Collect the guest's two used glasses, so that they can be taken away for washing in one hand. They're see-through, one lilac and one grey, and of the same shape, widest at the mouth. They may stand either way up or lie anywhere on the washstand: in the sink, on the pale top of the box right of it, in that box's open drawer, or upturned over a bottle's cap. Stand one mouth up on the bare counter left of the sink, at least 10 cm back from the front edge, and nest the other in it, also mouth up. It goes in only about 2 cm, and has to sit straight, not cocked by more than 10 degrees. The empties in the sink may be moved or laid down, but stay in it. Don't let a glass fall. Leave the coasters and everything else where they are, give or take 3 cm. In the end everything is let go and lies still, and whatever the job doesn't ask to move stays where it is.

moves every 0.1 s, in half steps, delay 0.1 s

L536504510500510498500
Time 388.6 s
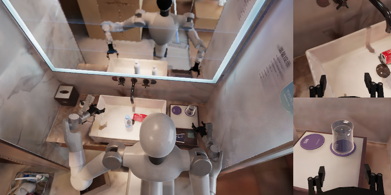C558 R606804382482531593598499519071e586777246 L418769398536560572589500455071e406767284

L574510517500520498500
L605512522500528498500
L620514522497532496500
L625514517497532496500e477482543
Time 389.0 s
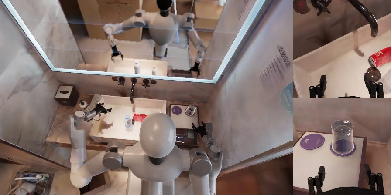C558 R606804382482531593598499519071e586777246 L437771402549559564580498441071e404766289

L624516513498532498500e477480545
L624520503498530498500
L626518500498530498500
L625518494498530498500e488486561
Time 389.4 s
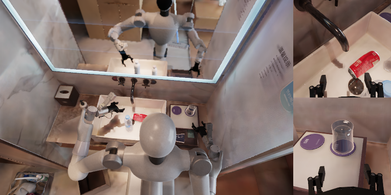C558 R606804382482531593598499519071e586777246 L465776403564559549564494424071e401764301

L624518490498530500500e491486565
L621520485498530502500
L623518483498530500500
L622518479498526500500
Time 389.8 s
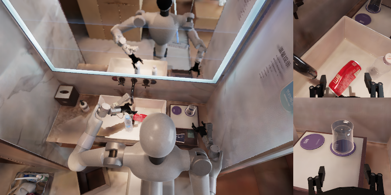C558 R606804382482531593598499519071e586777246 L486780400571561536549493413071e402764312

L621518475498526500500
L622516468500528500500
L622518466498526502500
L619522461499526504500
